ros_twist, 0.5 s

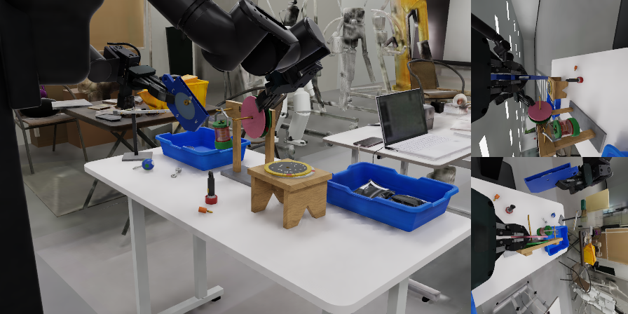R 520 -97 274, 14 75 -64, 98 -19 0, 4. L 329 70 303, 19 -92 -35, 98 19 4, 12. Camera -436 -1059 540, 64 71 -30, 75 -67 -1

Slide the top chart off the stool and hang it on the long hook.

right_twist: {linear: {x: 0.012, y: 0.000, z: -0.001}, angular: {x: 0.00, y: 0.00, z: 0.00}}
right_gripper: {position: 0.000}
left_twist: {linear: {x: 0.000, y: 0.000, z: 0.000}, angular: {x: 0.00, y: 0.00, z: 0.00}}
left_gripper: {position: 0.000}
